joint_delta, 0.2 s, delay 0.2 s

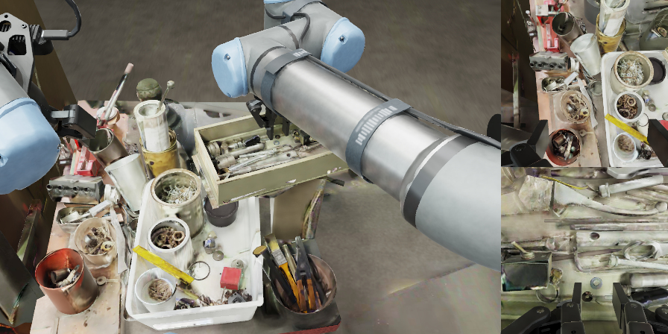R joints -58 -105 -83 -82 90 190, 576 -39 257, 1 0 -100, -37 93 0, 30. L joints -45 -53 -111 -85 70 41, 368 308 417, 48 0 -88, 0 -100 0, 87. Camera -106 19 854, 69 0 -72, 1 -100 1

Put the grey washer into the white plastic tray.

R499499492508500499501
